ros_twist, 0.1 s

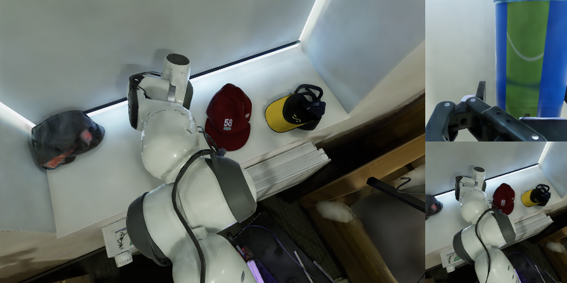R 673 -211 33, 3 31 -95, -21 -93 -31, 88. Camera 224 -66 900, 30 -26 -92, -66 -75 0

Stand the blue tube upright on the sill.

twist: {linear: {x: 0.001, y: -0.003, z: 0.003}, angular: {x: 0.00, y: 0.00, z: 0.00}}
gripper: {position: 0.088}
